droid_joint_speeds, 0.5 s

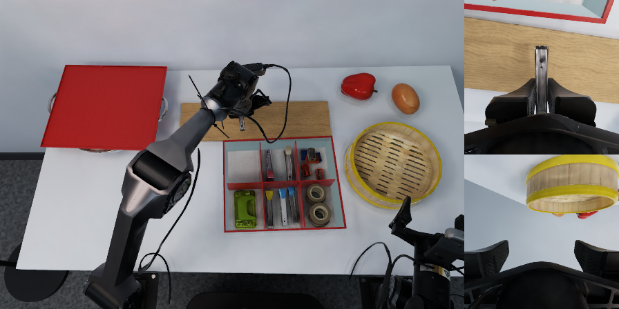R joints -24 1 1 9 20 -9, 169 -360 155, 89 -35 -29, 37 93 -1, 98. L joints -33 133 -120 7 70 -42, 453 43 77, 21 2 -98, -14 99 -1, 12. Camera 10 15 854, 38 6 -92, 2 -100 -5

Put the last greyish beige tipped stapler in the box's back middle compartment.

[0.00, 0.00, 0.00, 0.00, 0.00, 0.00, 0.01, -0.51, -0.22, 0.33, 0.08, -0.03, -0.43, 1.00]
